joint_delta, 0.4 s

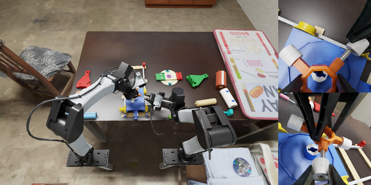R joints 10 88 22 43 -52 -51, 300 -65 115, 42 87 -25, 82 -26 50, 19. L joints -31 98 73 -40 16 29, 324 4 126, 21 -45 -87, -89 -45 1, 39. Camera -98 -2 843, 51 -2 -86, -2 -100 2

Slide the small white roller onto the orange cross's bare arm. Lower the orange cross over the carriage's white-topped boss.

R500505505506503503481 L500500500500500500461
